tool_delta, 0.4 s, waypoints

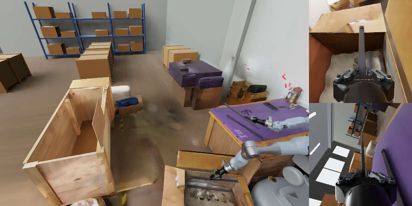R 1003 975 1272, -81 6 59, 24 95 22, 11. L 554 1385 809, -68 73 -7, 11 19 97, 22. Camera 1718, 0 53 85, 100 0 0

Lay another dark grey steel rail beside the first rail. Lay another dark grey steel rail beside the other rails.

R500500500500500500489 L417501599485502487478
